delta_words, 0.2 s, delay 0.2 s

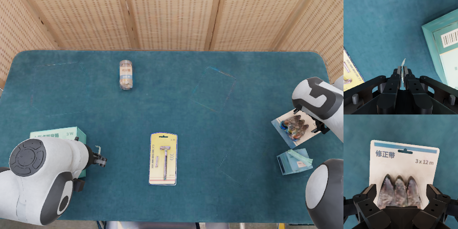R 512 841 311, 0 100 -2, 56 -2 -83, 85. L -249 751 155, 6 98 20, -96 0 30, 4. Camera 876, 0 93 37, 100 0 0

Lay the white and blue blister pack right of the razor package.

R left 6 down 17 away 2 tipaway 1 open 1 L right 0 close 4
